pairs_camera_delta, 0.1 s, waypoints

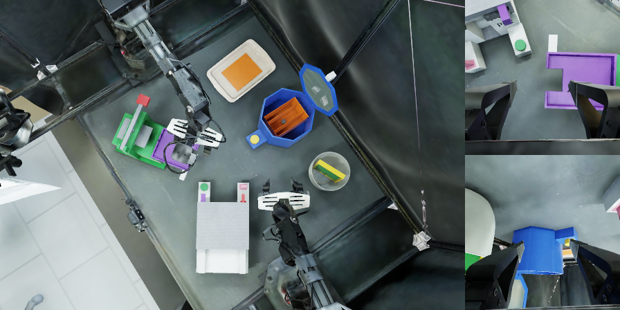R 153 85 1188, 4 -43 90, -100 4 6, 64. L -114 -13 1130, -13 53 84, -94 -32 5, 64. Camera 1283, 1 -16 -99

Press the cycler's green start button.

R: position x=+0 y=+0 z=-1 rotation rx=-0.1 ry=-0.2 rz=-0.1 grip=+1 | L: position x=-17 y=-59 z=-31 rotation rx=+2.0 ry=+9.3 rz=+1.6 grip=+1
